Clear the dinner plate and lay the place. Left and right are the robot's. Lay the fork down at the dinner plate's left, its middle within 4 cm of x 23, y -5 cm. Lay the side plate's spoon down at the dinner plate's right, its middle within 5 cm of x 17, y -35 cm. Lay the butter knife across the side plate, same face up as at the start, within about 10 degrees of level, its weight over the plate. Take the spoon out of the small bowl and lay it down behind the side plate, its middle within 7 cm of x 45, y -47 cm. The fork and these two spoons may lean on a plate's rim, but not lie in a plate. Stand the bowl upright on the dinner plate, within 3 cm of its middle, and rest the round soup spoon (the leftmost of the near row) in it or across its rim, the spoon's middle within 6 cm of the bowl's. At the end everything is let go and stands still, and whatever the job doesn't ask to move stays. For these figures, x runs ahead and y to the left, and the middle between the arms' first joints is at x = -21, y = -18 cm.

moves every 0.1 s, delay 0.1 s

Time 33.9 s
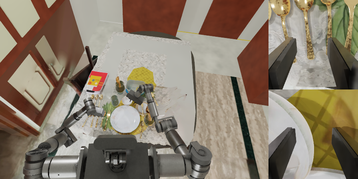C556 R503823431478597513585525454034e553766351 L429805387502600509598500479028e377776344

R500500500500500501466
R500500500500500500486
hold
hold
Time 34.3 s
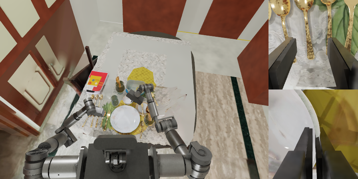C556 R502822431477596513585526454002e553765351 L429805387502600509598500479028e377776344

hold
R501491503
R501481506
R501473506
R500468503
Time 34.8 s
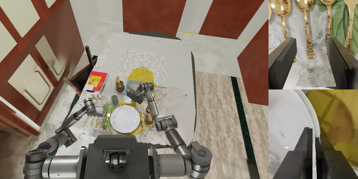C556 R503817432478597512585525454002e552765352 L429805387502600509598500479028e377776344

R496476484501507500498
R492486465501513500498
R488498445500516501498
R486504435500519501498e493541454
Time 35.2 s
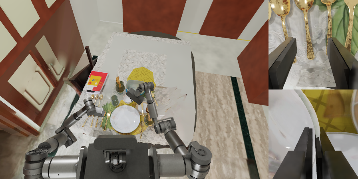C556 R501808420480596517575526439002e550771344 L429805387502600509598500479028e377776344

R484507430500520500498e494538452
R486507431501520500498
R487509440500515501498
R487512445499510501498
